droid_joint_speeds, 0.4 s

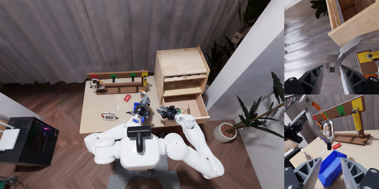R joints -139 -40 120 -132 66 26 27, 335 -173 232, 61 73 -31, 62 -68 -39, 36. L joints 68 -57 -21 -127 96 45 -23, 405 -58 343, 87 -42 24, 34 18 -92, 26. Camera -148 -15 1333, 50 -2 -87, -6 -100 -1

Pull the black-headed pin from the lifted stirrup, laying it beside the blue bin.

[0.81, 0.33, -0.88, 0.19, 0.18, -0.01, -0.32, 0.58, 0.11, -0.04, -0.10, 0.00, 0.04, -0.08, 0.01, 1.00]
